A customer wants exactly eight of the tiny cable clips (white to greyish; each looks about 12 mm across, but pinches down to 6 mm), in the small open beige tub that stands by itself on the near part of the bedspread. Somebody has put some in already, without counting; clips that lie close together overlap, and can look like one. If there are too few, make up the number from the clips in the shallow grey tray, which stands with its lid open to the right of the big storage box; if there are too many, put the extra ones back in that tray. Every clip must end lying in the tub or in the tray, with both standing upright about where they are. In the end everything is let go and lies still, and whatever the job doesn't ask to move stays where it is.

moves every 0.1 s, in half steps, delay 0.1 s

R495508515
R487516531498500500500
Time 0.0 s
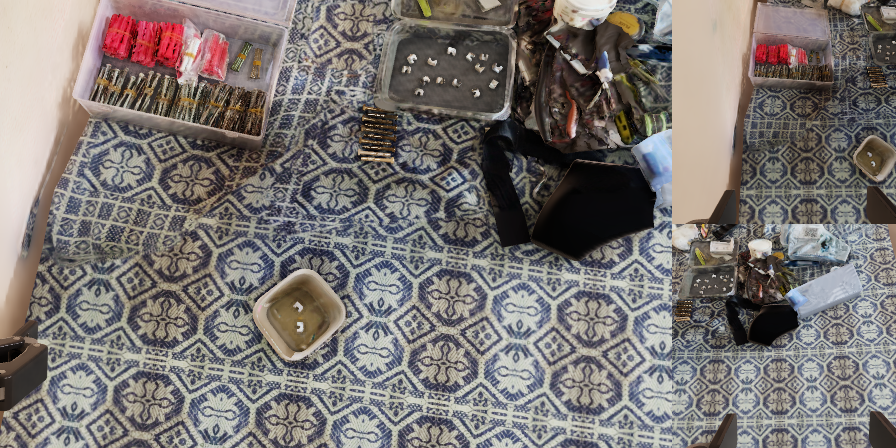C576 R582676252509587549599499483088 L427679276508588547599499486087

R472538568494498501500
R458558601490498502500
R443580641486498503500
R432596667482496503500
R423604687478496502460
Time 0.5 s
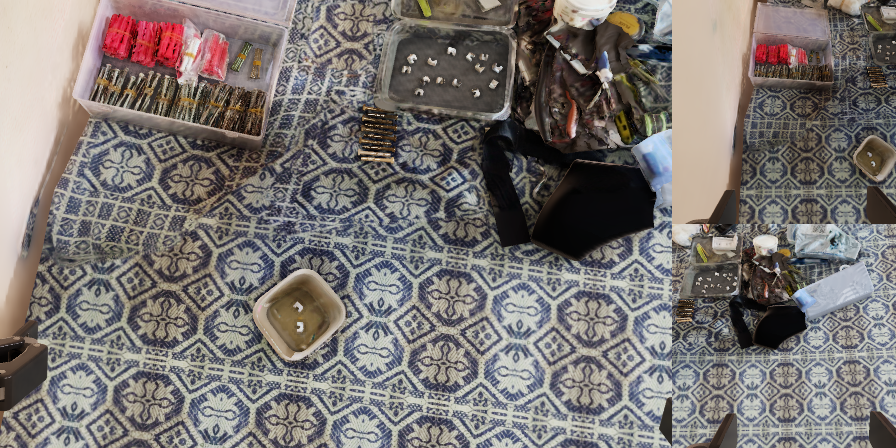C576 R577683263508588546599499484088 L427679276508588547599499486087

R419610696474496503460
R416614703472494503460
R416618703470494504490
R416622703469494506460
R416626703469494506468
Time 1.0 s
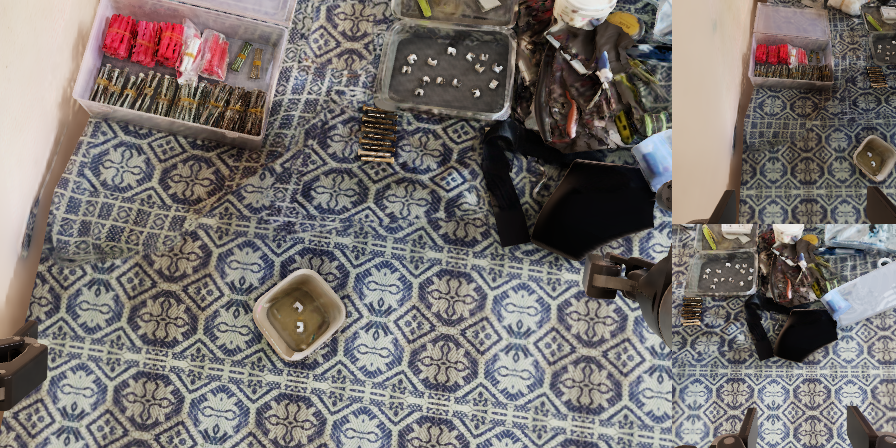C576 R566699292506594534599498487056 L427679276508588547599499486087

R417630701467494506482
R417636699466494504484
R418642694468494504491
R419646690468494504500
R421652686470494504500
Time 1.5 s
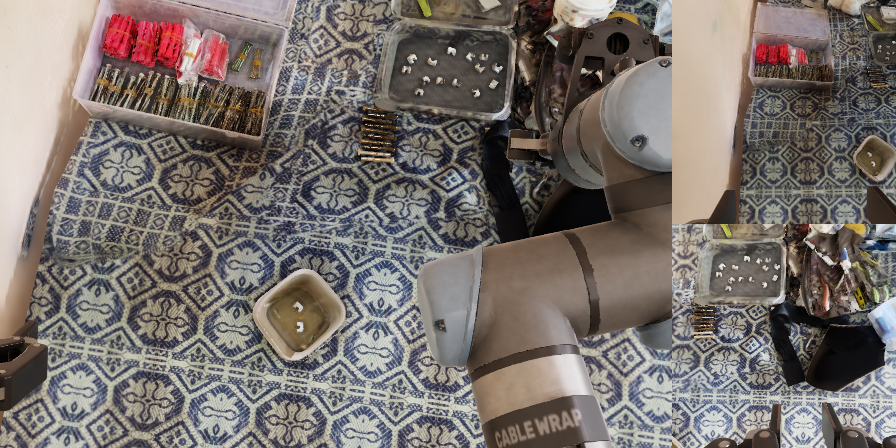C576 R553718322503598517599499490031 L427679276508588547599499486087

R422656683472494505500
R427656674476494504500
R431654665478496504500
R438644648484496503500
R443632631488498502500
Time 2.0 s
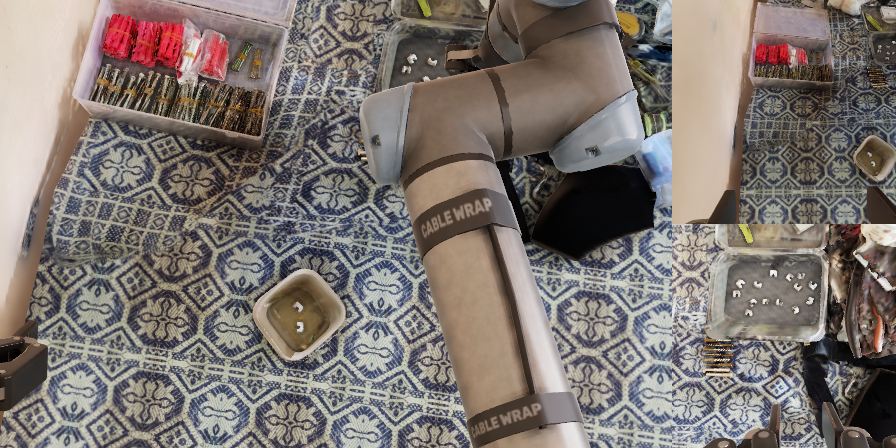C576 R542741349501600504600500493032 L427679276508588547599499486087

R453614608494498501500
R460598591
R470576569
R477558553
R484538534
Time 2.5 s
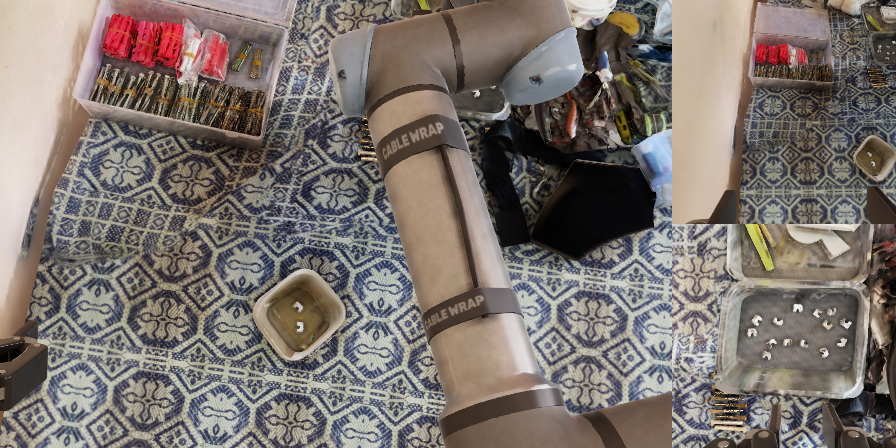C576 R535757365500600500600500494032 L427679276508588547599499486087

R490524520
R494514511
R497508505
R498504502
hold
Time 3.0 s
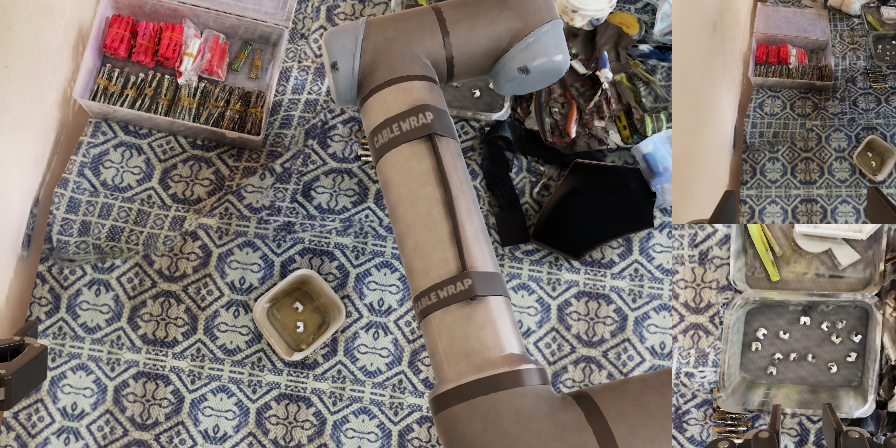C576 R534761369500600500600500494032 L427679276508588547599499486087

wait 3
R493516495
R486532488
R474566478
R464592470
R462598469
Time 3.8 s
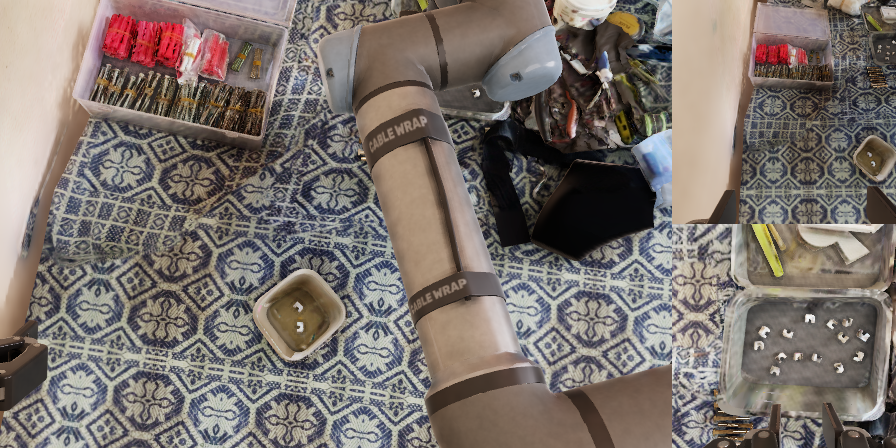C576 R532765368500600500600500494032 L427679276508588547599499486087

R462596469
R469578473
R474562478
R483542485
R490526492
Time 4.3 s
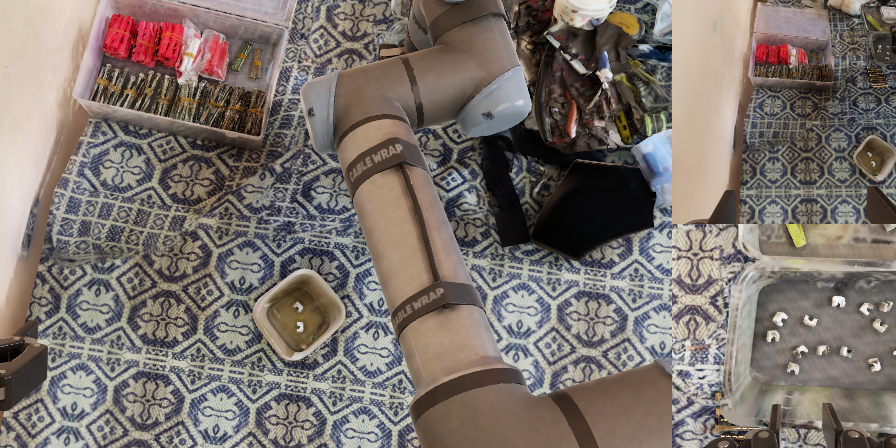C576 R527778364500600500600500494032 L427679276508588547599499486087

R495516495
R497510496
R500506498
hold
hold
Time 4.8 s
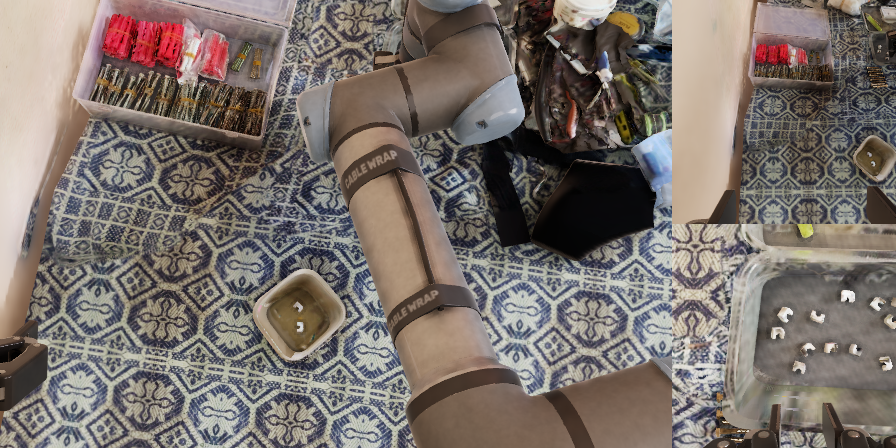C576 R526781363500600500600500494032 L427679276508588547599499486087

hold
hold
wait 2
R502510510500500500489
R503524518500500500489
R504542530500500500489
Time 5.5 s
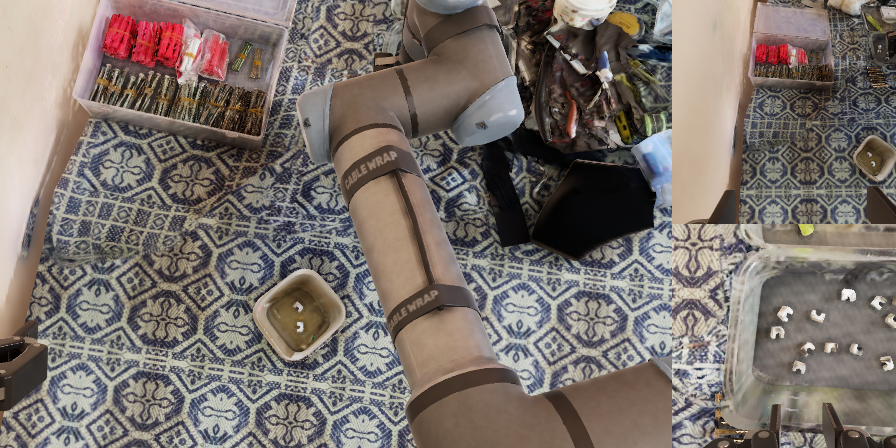C576 R526782363500600500600500494032 L427679276508588547599499486087

R505556538
R504562532
R503564526
R503554516
R502542510
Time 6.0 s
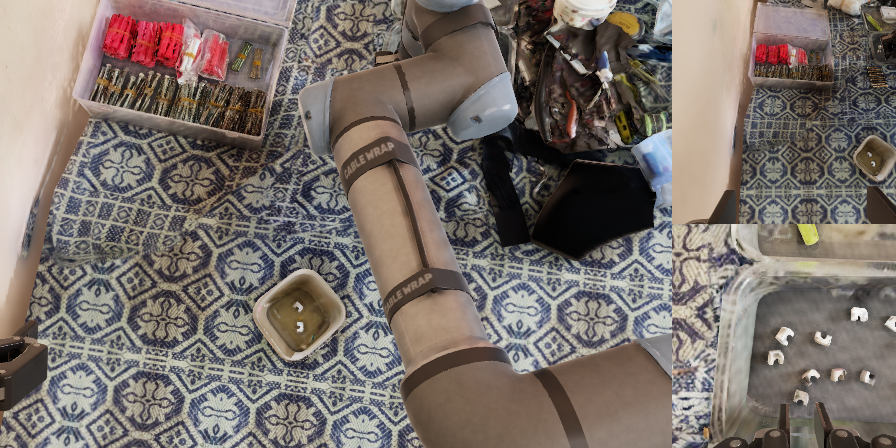C576 R526790367500600500600500494021 L427679276508588547599499486087

R501528506
R501516504
R501508504
hold
R502500502500500500480
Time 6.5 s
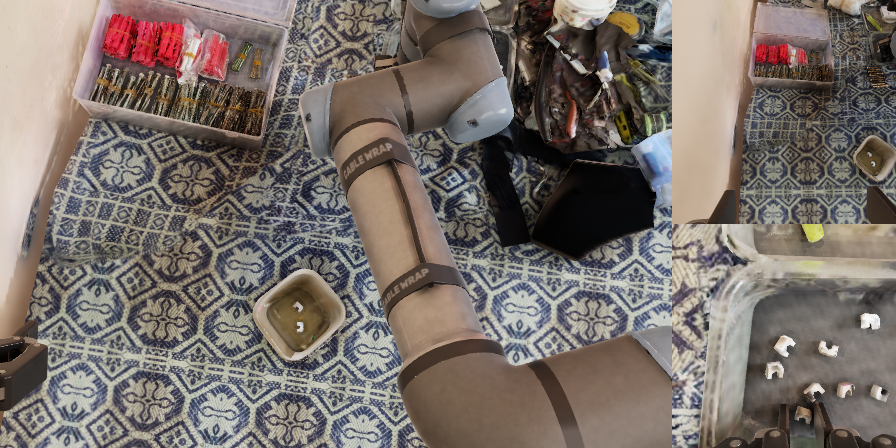C576 R526794368500600500600500494021 L427680276508588547599499486087

R502500502500500500480
R502482500500500500480
R500464500
R498432490500500500490
R497402484
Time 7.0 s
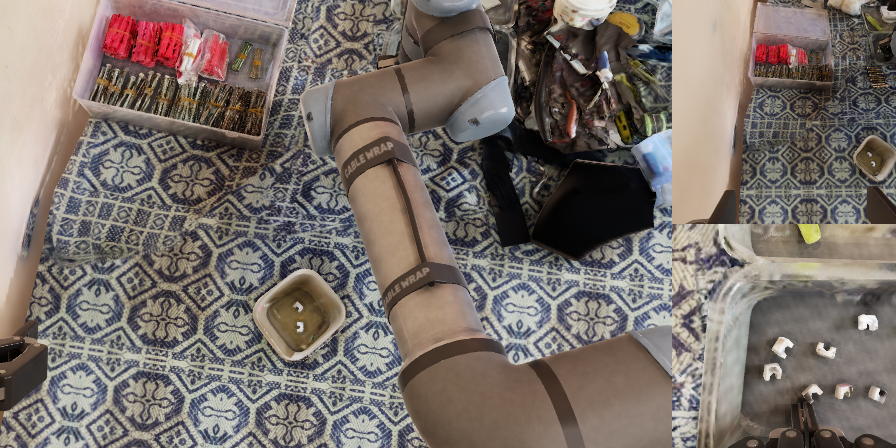C576 R527794368500600500600500494005 L427680276508588547599499486087

R497404474
R495420462
R496446466
R495466474
R497480484
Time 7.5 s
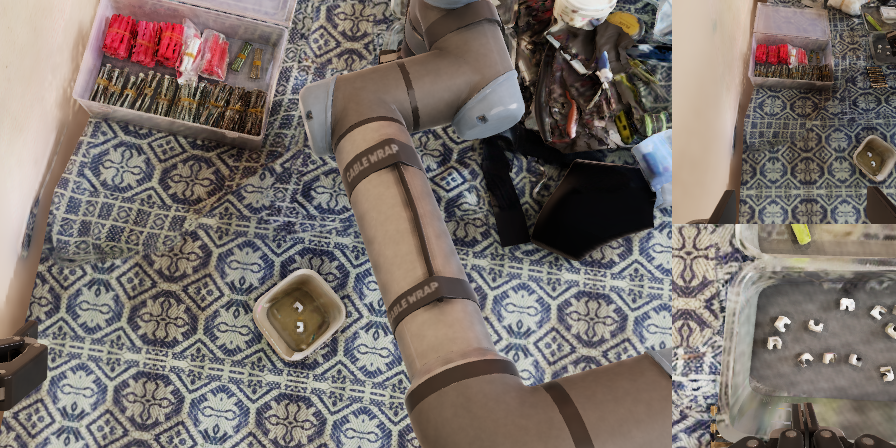C576 R527782364500600500600500494005 L427680276508588547599499486087

R497486493
R497490496
R498494500
hold
hold
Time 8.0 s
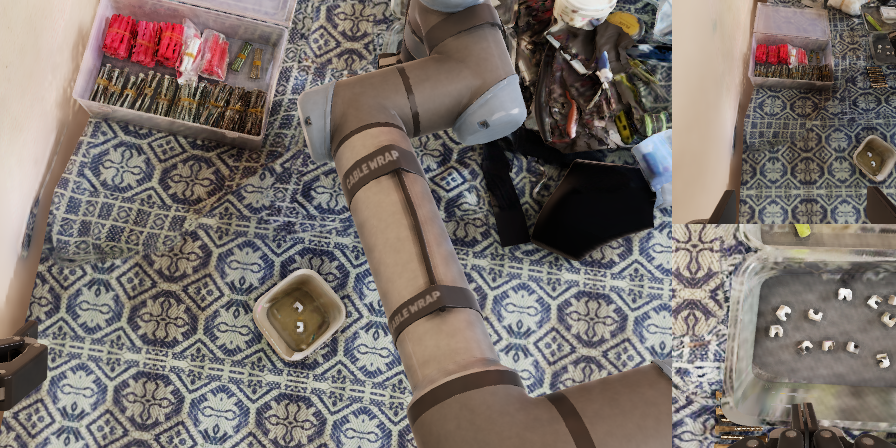C576 R526780363500600500600500494005 L427680276508588547599499486087

R500504502
R500504502
R500504502
R500504502
R502506500
R502504500
hold
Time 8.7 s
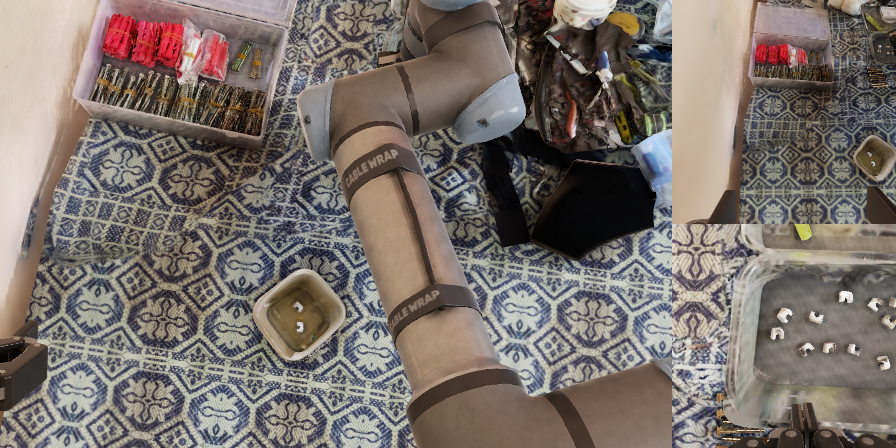C576 R526780363500600500600500494005 L427680276508588547599499486087

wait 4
R491492483
R484486468
R462468430
R442452397
R422442356
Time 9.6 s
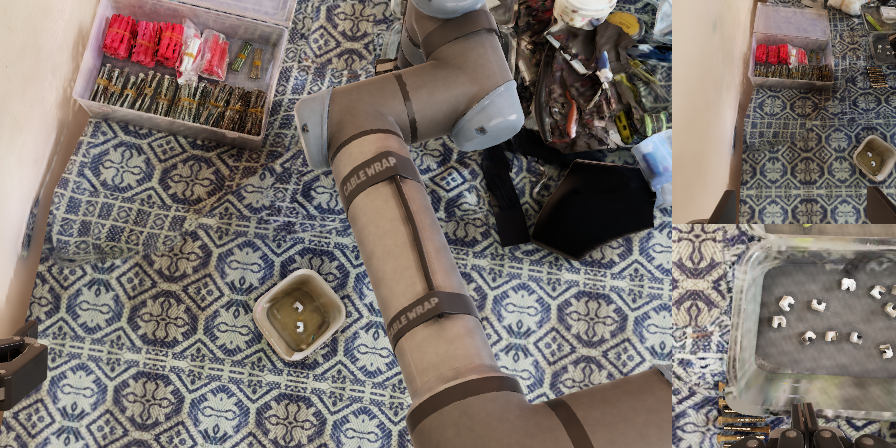C576 R525779359500600500600500494005 L427680276508588547599499486087

R407436326
R396438304
R392442290
R388448281
R387454277
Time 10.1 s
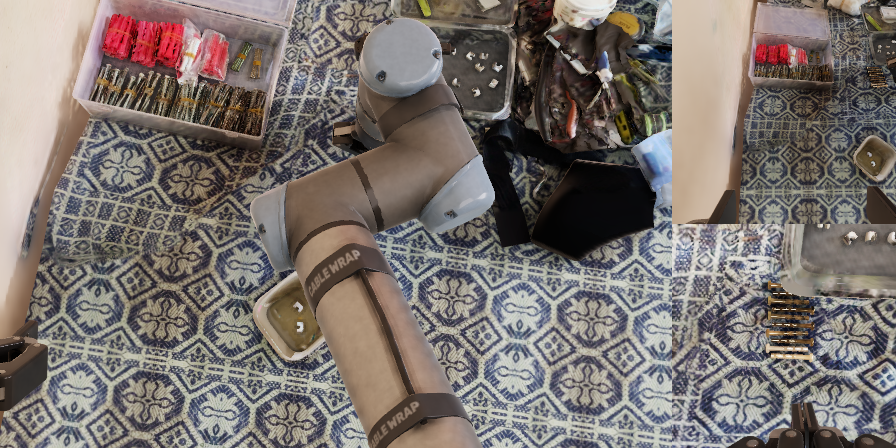C576 R511770334500600500600500494005 L427680276508588547599499486087

R390462282
R394470290
R403478308
R412484325
R428488353
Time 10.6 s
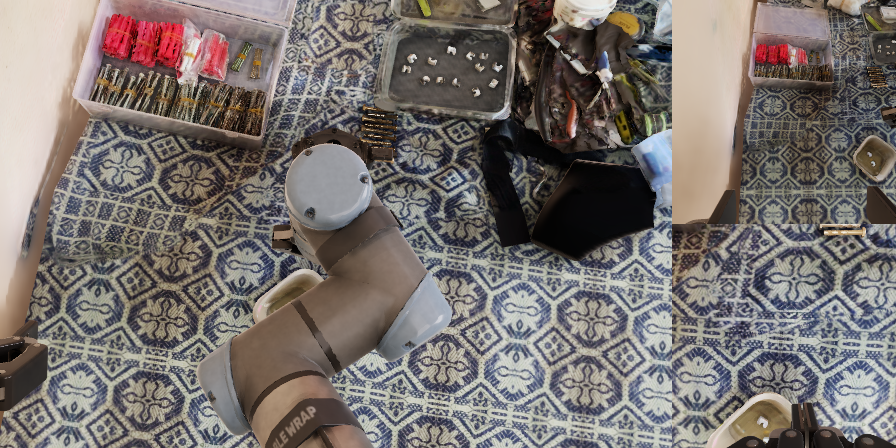C576 R494765302500600500600500494005 L427680276508588547599499486087

R438492375
R452494405
R464496427
R477498453
R485498472
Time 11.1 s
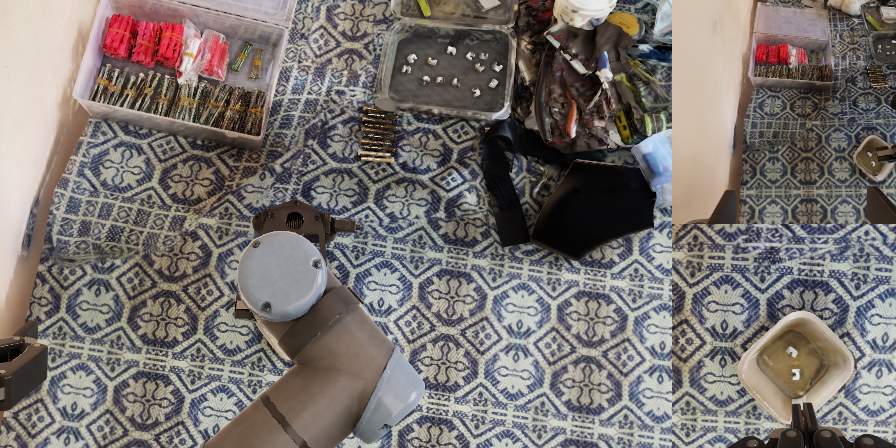C576 R486764284500600500600500494005 L427680276508588547599499486087

R491498485
R495498493
R497498496
hold
hold
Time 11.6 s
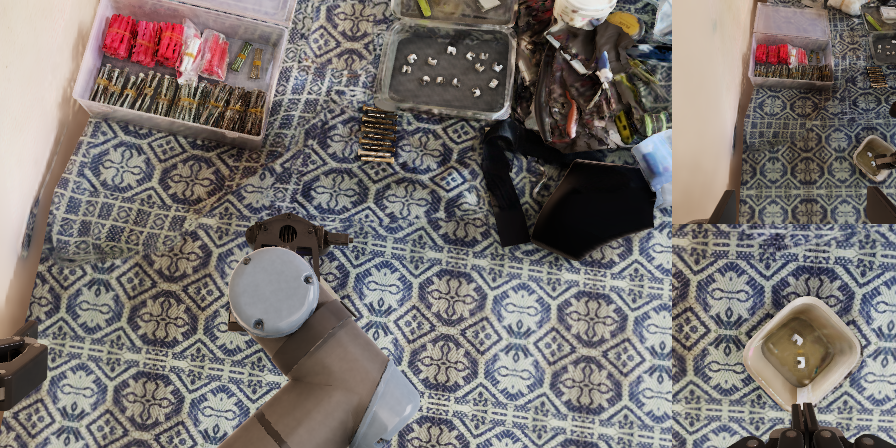C576 R484764282500600500600500494005 L427680276508588547599499486087

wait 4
R497516507
R496530513
R490560522
R488584533
R488596533
R487602531
R492594522
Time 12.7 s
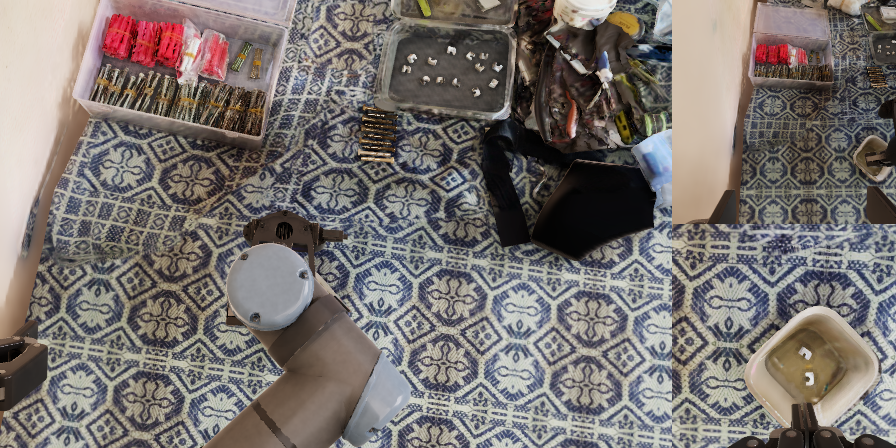C576 R483773285500600500600500494005 L427680276508588547599499486087

R494584513
R497568507
R500554502
R502536502498500498514
R502524500498500498510
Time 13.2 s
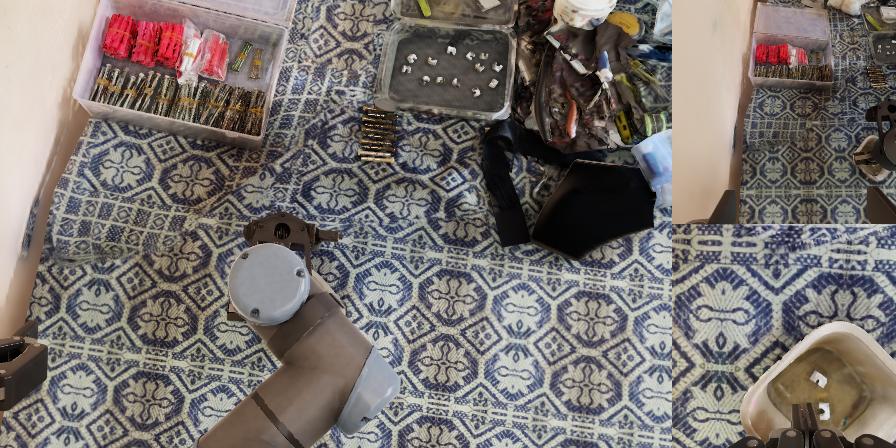C576 R481784287500600501600500494005 L427680276508588547599499486087

R502496500498500498510
R502472502500500500510
R506440509
R510412519
R531410555500500500517
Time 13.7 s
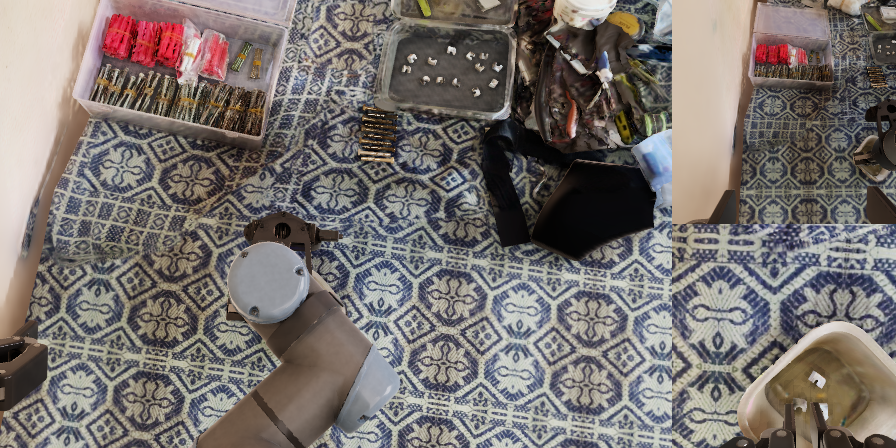C576 R482782287500600500600500494014 L427680276508588547599499486087

R549418590500500500517
R576440634500500500517
R594462668500500500517
R609482691498500500507
R617492704
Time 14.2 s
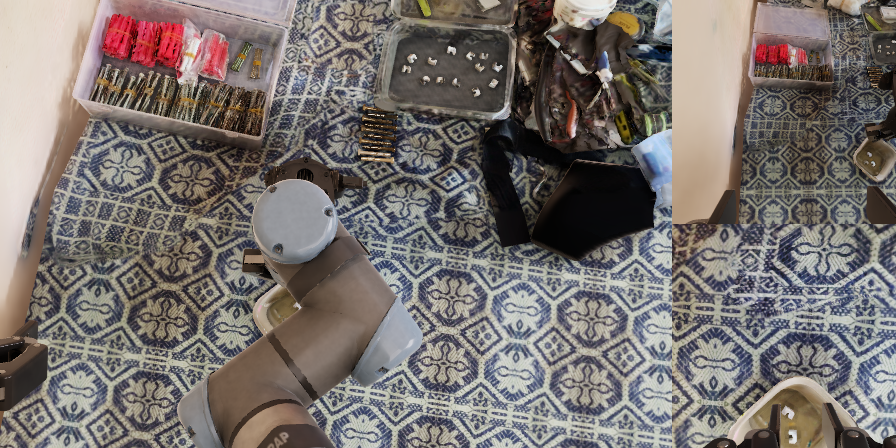C576 R490771302500600500600500494031 L427680276508588547599499486087

R623498711
R625502713
R625508713
R625514713
R621526703
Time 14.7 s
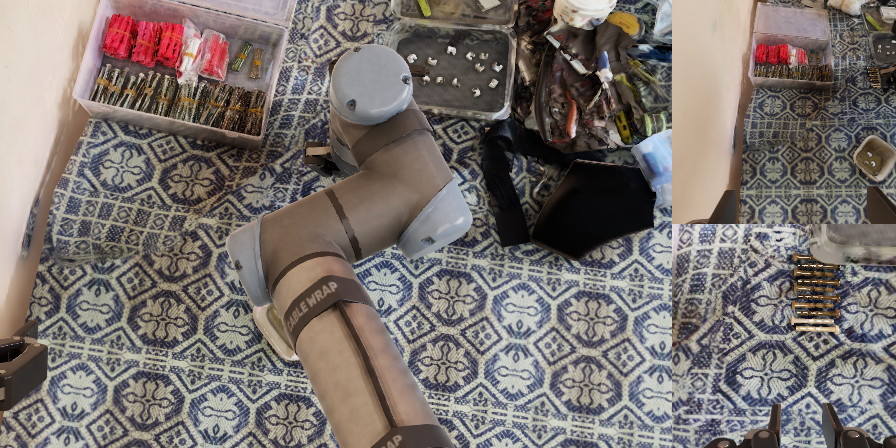C576 R507771333500600500600500494031 L427680276508588547599499486087

R616536694
R604544674
R592550656
R577550628
R565550606
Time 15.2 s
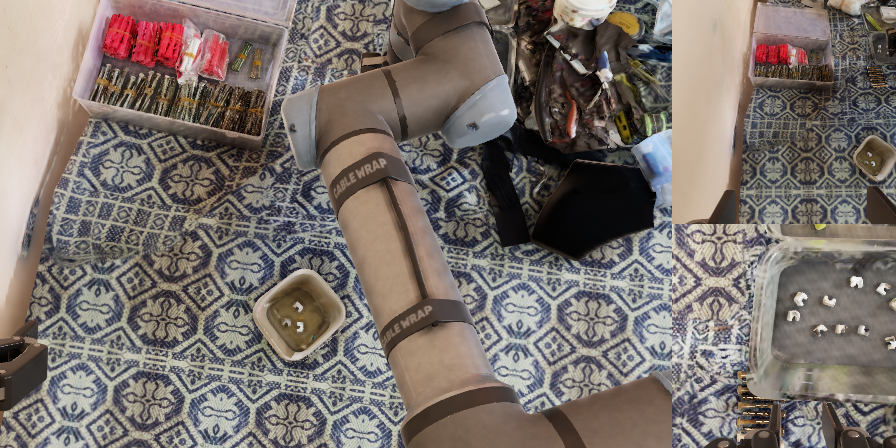C576 R523775362500600500600500494031 L427680276508588547599499486087

R550542580
R538536560
R525524538
R516516521
R510510510
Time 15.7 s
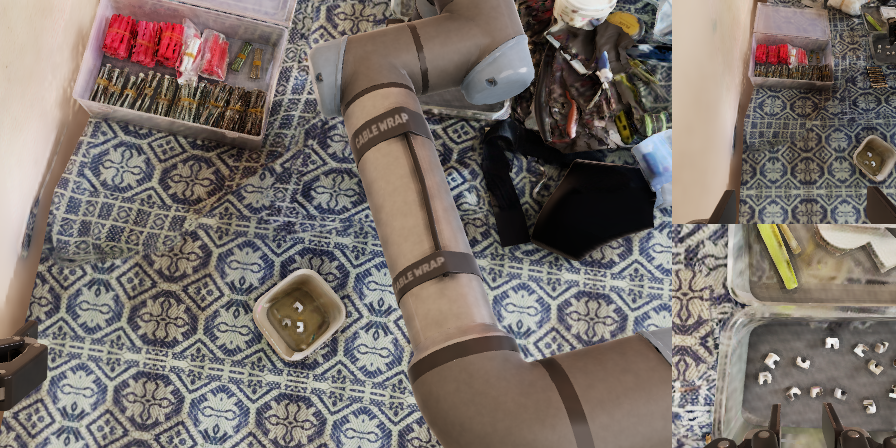C576 R530781374500600500600500494031 L427680276508588547599499486087

R507508505
R504506501
R502506500
R502504500
hold
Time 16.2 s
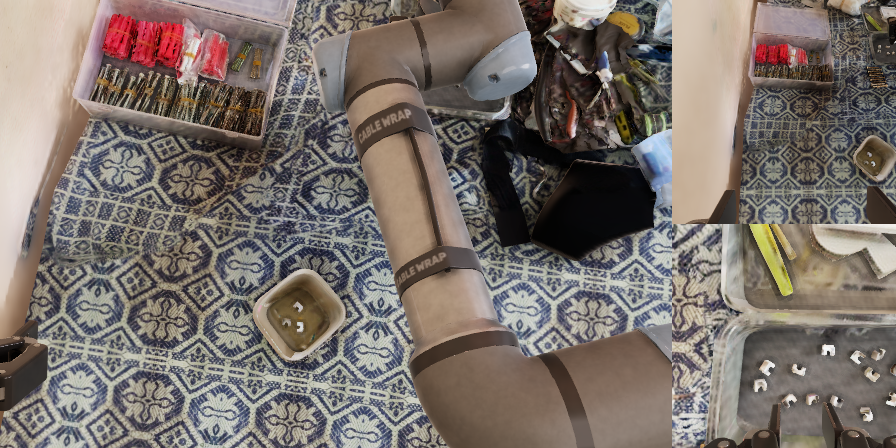C576 R531781375500600500600500494031 L427680276508588547599499486087

hold
hold
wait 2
R500512508502500500489
R501524516502500500489
R501542526502500500489
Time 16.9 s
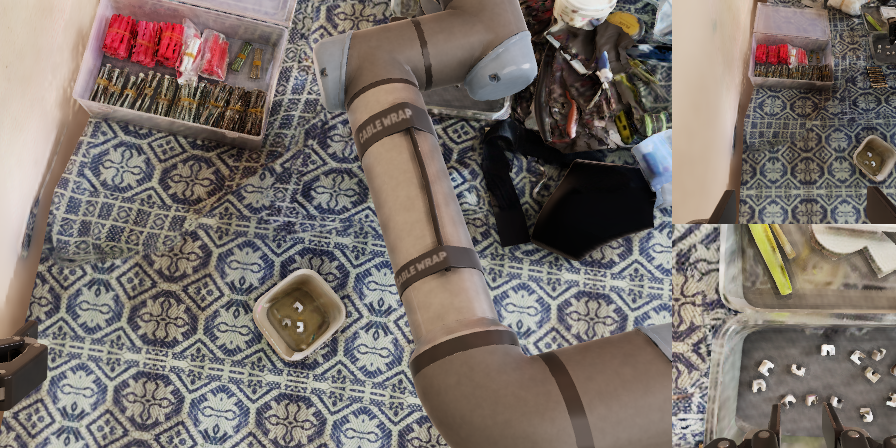C576 R531782375500600499600500494031 L427680276508588547599499486087

R502556532
R503562528
R502562522
R503552514
R501542508
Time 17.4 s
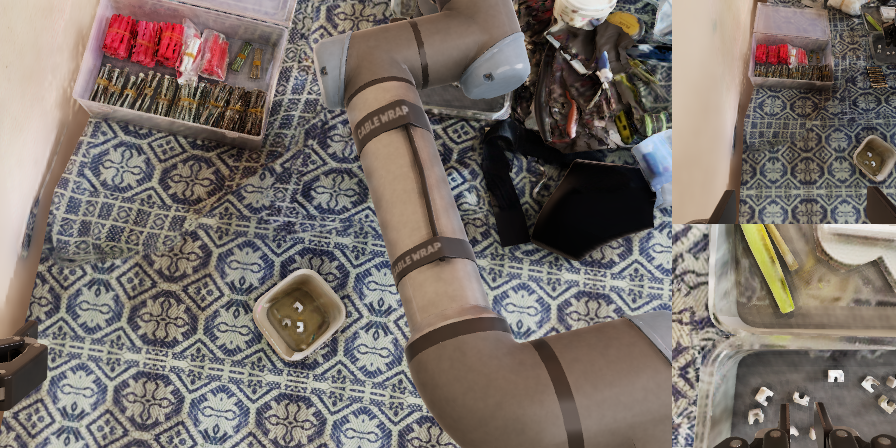C576 R531790378500600500600500494020 L427680276508588547599499486087

R501528504
R500518502
R500510502
R500506502
R500504500500500498480
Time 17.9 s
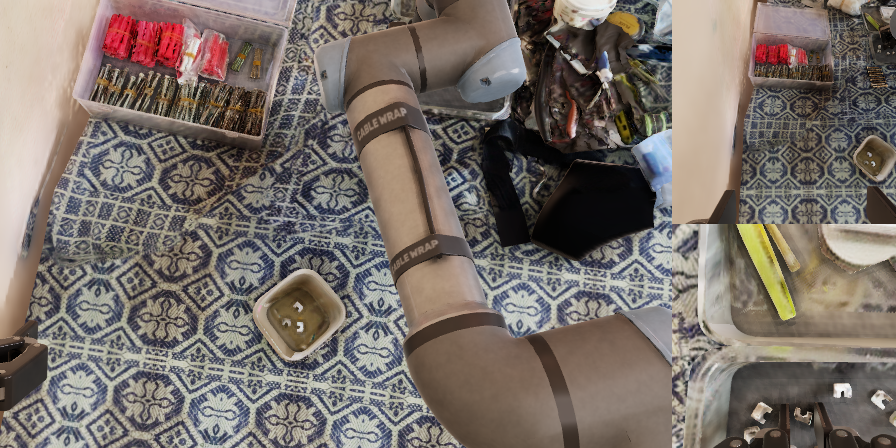C576 R531794379500600500600500494020 L427680276508588547599499486087

R500502500500500500480
R500484500500500500480
R500466500
R499434492500500500490
R497402486500500500495
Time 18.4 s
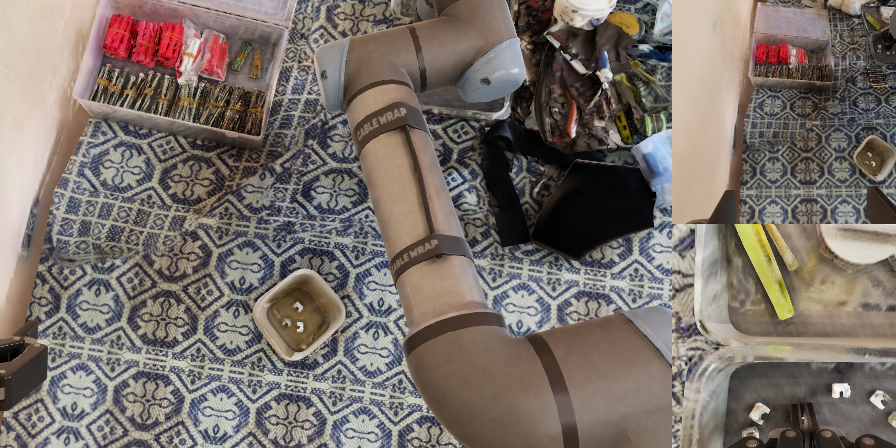C576 R532794379500600500600500494005 L427680276508588547599499486087

R498404476500500500495
R495420464500500500495
R496446468
R498466476
R497478486
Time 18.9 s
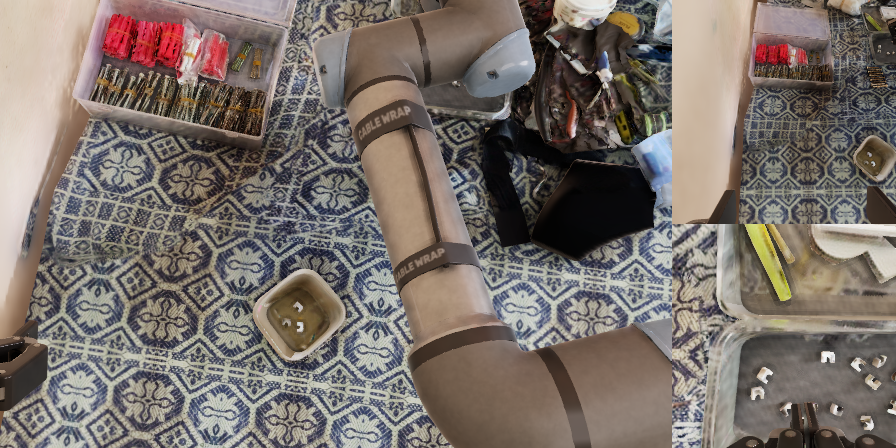C576 R531783375500600499600500494005 L427680276508588547599499486087

R499486494
R497490496
R498492498
R498492500
R498494500
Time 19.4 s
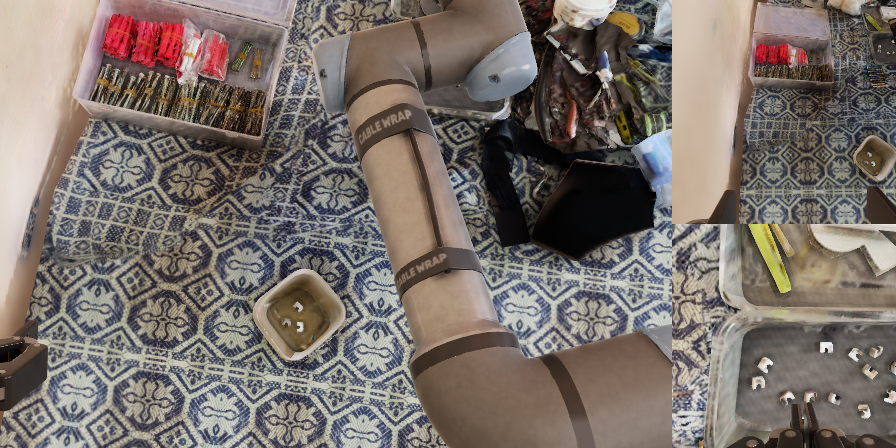C576 R531781374500600499600500494005 L427680276508588547599499486087

hold
hold
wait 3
R494496487
R487488472
R469474434
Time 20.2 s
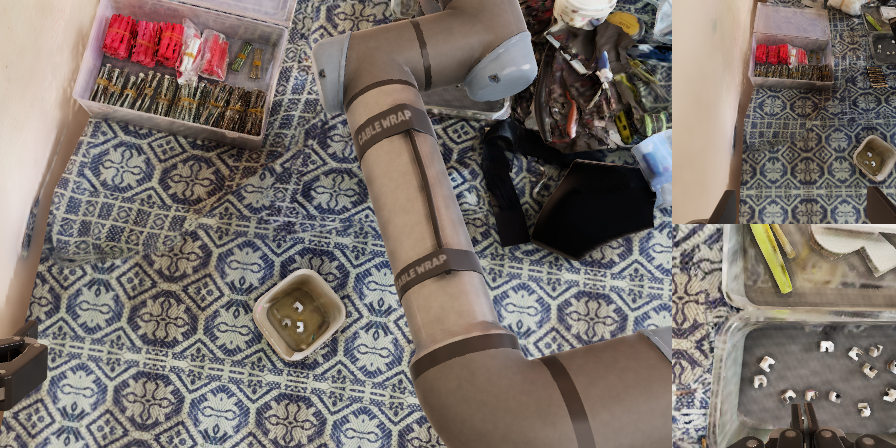C576 R531780374500600500600500494005 L427680276508588547599499486087

R455462403
R436454361
R423452329
R413460307
R406468292
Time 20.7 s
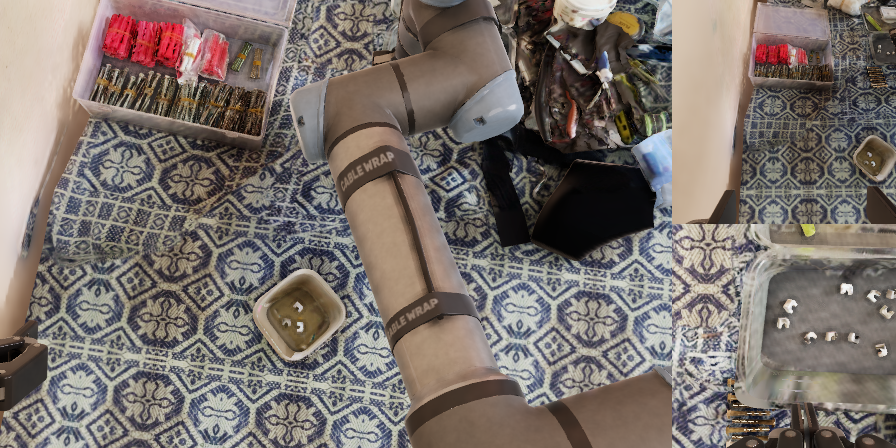C576 R523775358500600500600500494005 L427680276508588547599499486087

R405480284
R402488280
R402496278
R402502278
R407510287
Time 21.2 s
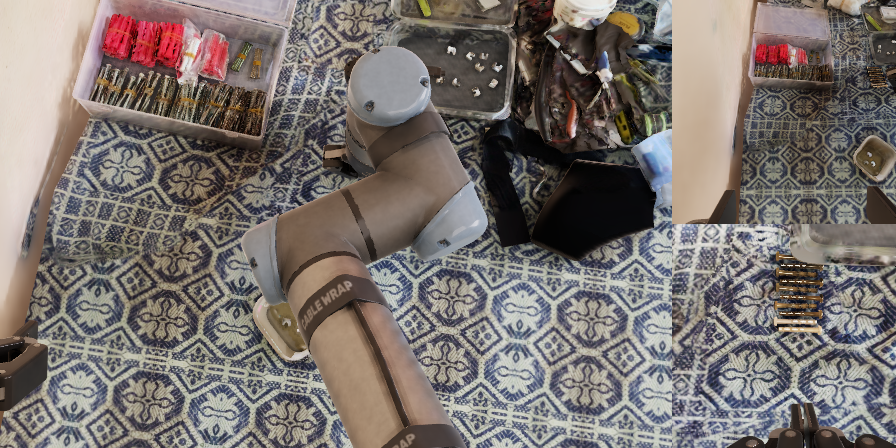C576 R508771327500600500600500494005 L427680276508588547599499486087

R412516299
R422522319
R429524336
R442524362
R450522383
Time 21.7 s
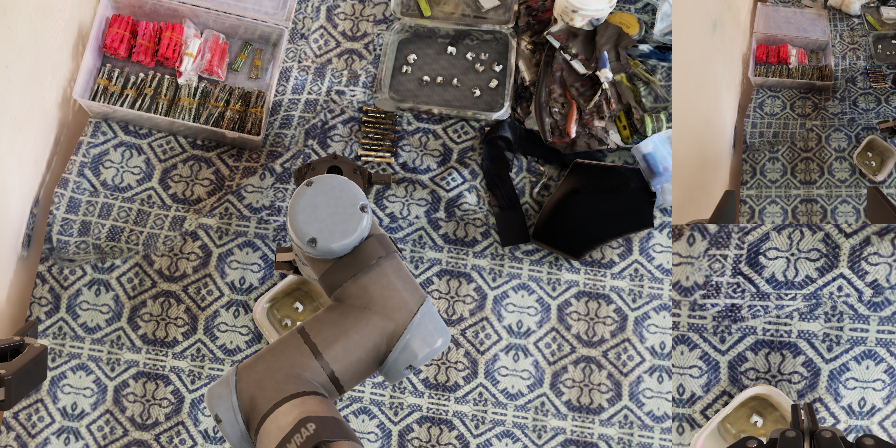C576 R495773298500600500600500494005 L427680276508588547599499486087

R463518411
R471516434
R482510457
R489508474
R495504487
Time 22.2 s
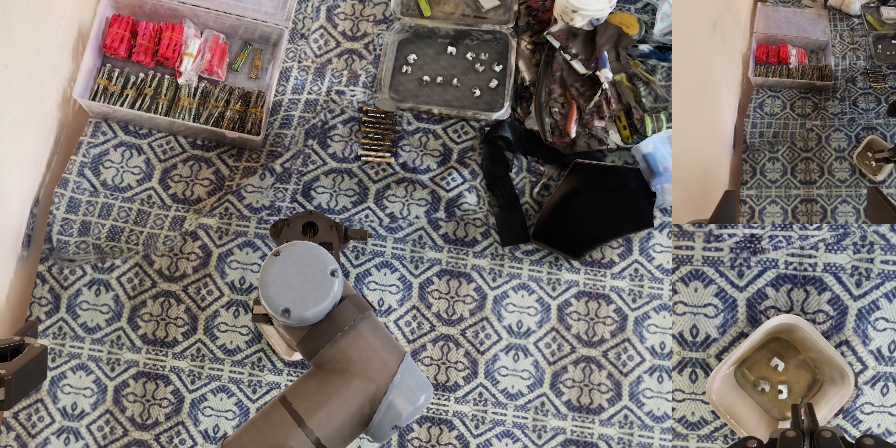C576 R489776285500600500600500494005 L427680276508588547599499486087

R499502492
hold
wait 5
R500508510
R502516520
R501532528
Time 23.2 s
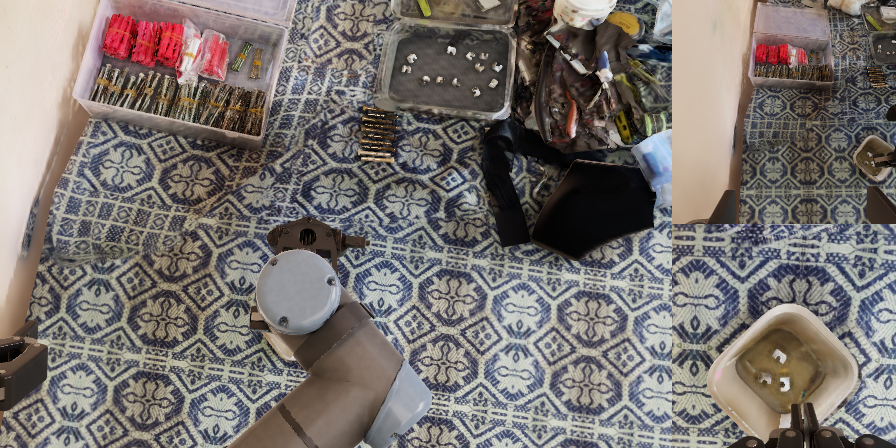C576 R489776283500600500600500494005 L427680276508588547599499486087

R503546536
R503552528
R502554520
R502546512
R501538508
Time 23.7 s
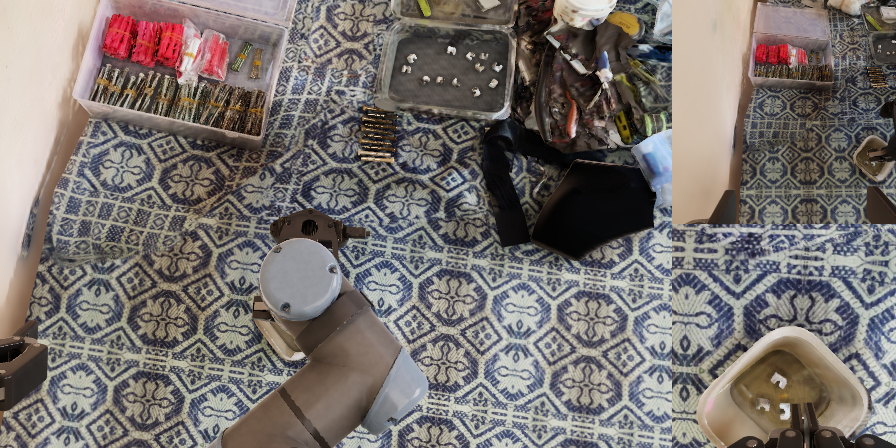C576 R489782287500600500600500494005 L427680276508588547599499486087

R501526504500500500514
R502518502500500500509
R502494500500500500509
R502474500500500500509
R507442507
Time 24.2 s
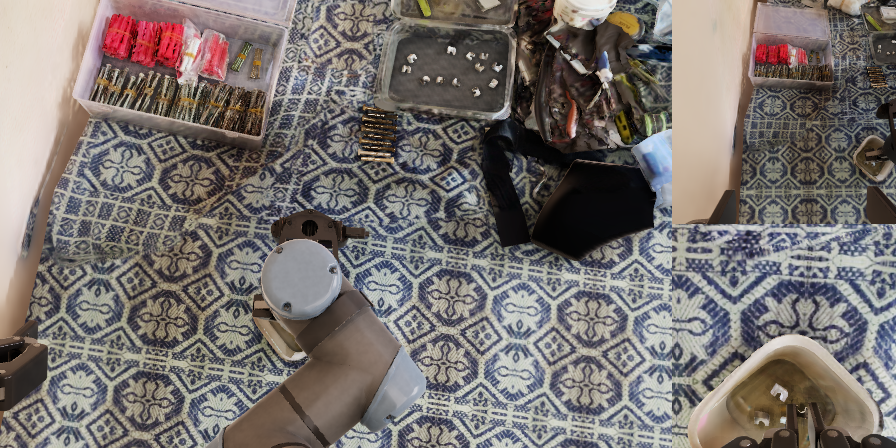C576 R489785288500600500600500494014 L427680276508588547599499486087

R510414512
R530410543500500500518
R552416572500500500518
R584438611500500500518
R608458643500500500518
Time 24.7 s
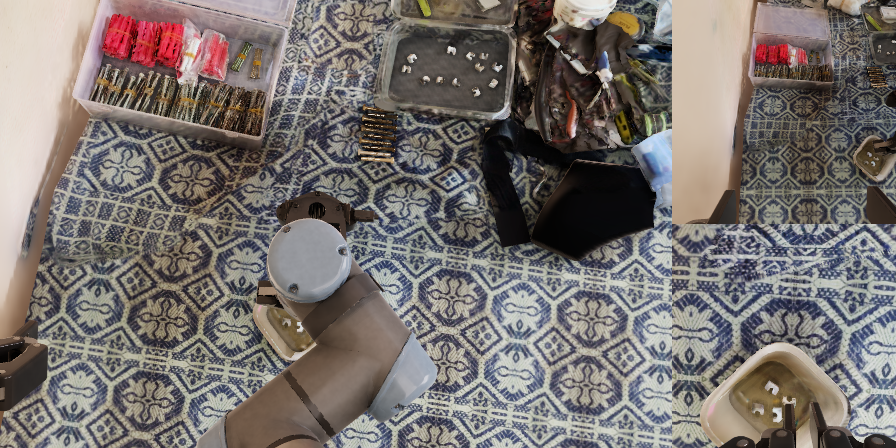C576 R492775292500600500600500494019 L427680276508588547599499486087

R626476664500500500507
R637490678
R642498685
R645502689
R647508688
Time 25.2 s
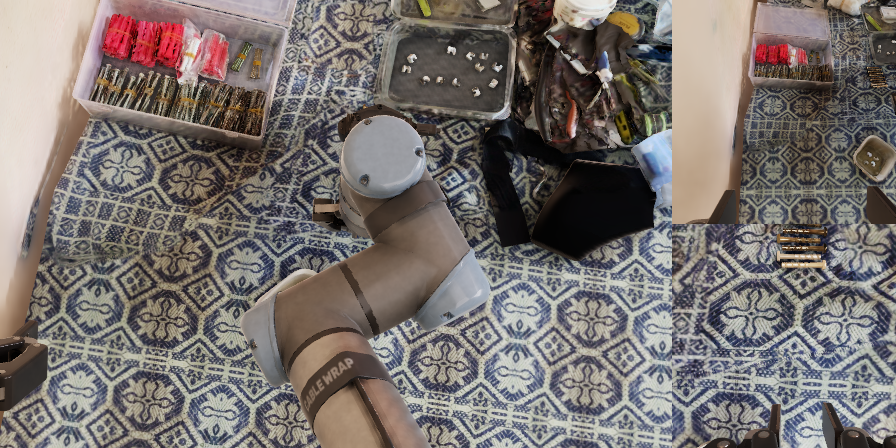C576 R510771316500600500600500494031 L427680276508588547599499486087

R647516686
R641526677
R633536668
R619544649
R606550633
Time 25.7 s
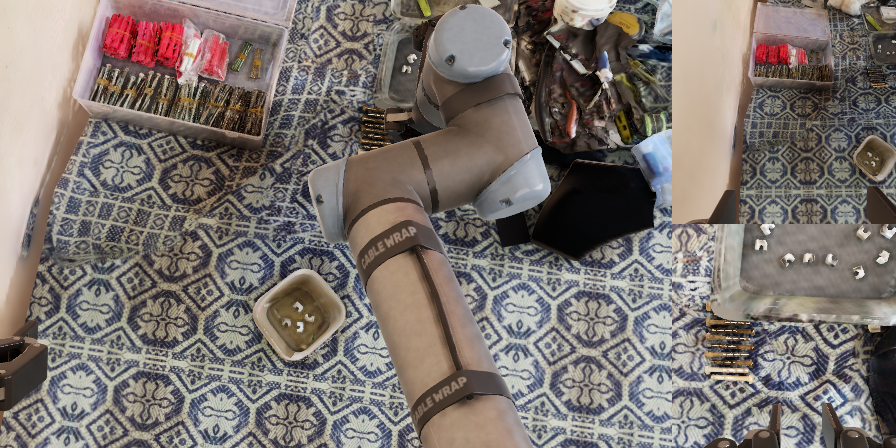C576 R531773344500600500600500494031 L427680276508588547599499486087

R590550609
R574548592
R558540569
R542532551
R528522531
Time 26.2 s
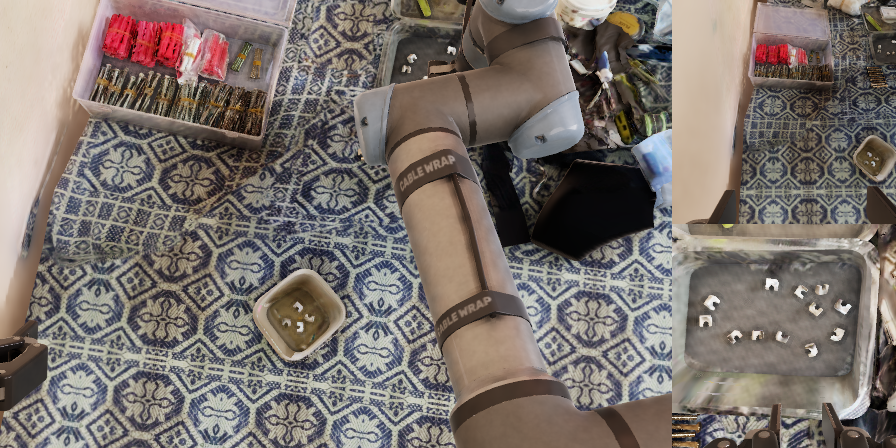C576 R543780360500600500600500494031 L427680276508588547599499486087

R518514519
R510510510
R507506505
R504504501
R502504502
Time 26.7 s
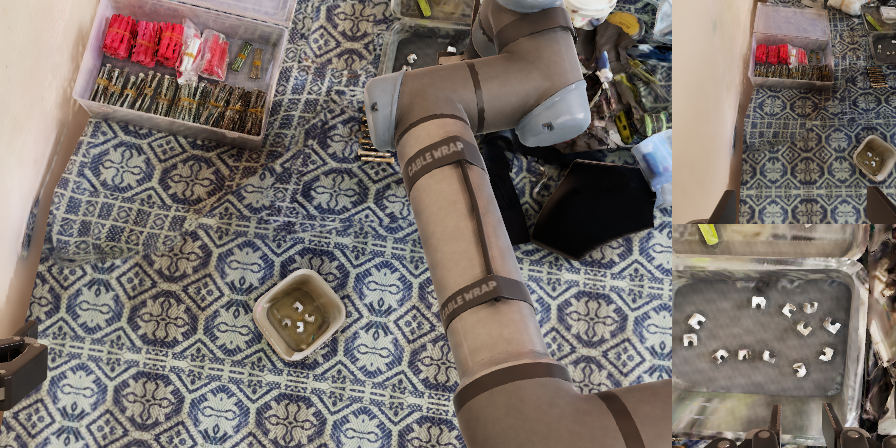C576 R546781363500600500600500494031 L427680276508588547599499486087

R502504500
hold
hold
hold
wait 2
R500510508500500500489
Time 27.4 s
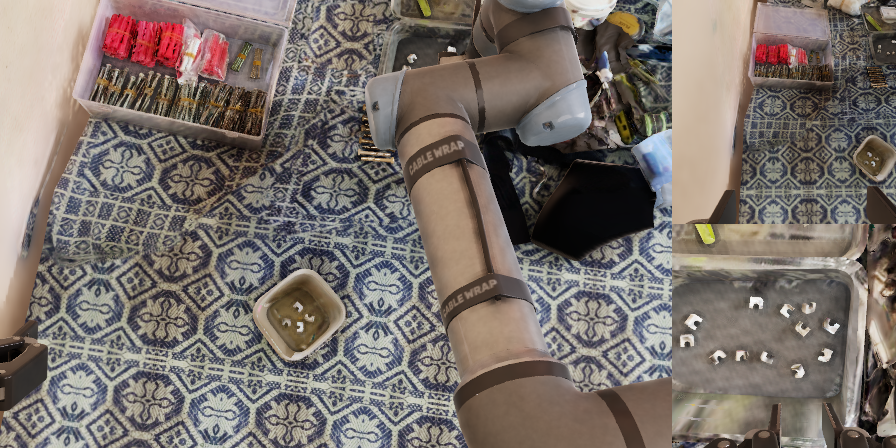C576 R546782363500600500600500494031 L427680276508588547599499486087

R501522516500500500489
R503540526500500500489
R504556532
R503560528
R502562522
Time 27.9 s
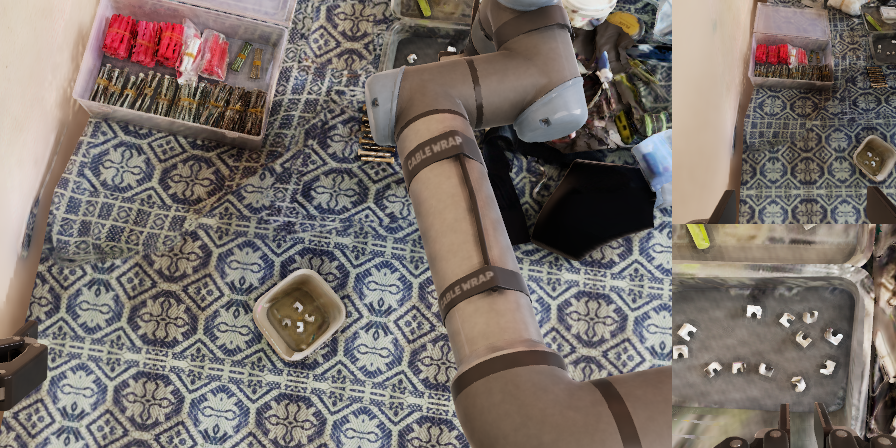C576 R546786365500600500600500494020 L427680276508588547599499486087

R501550514
R500540508
R499528504
R500516502
R500508502
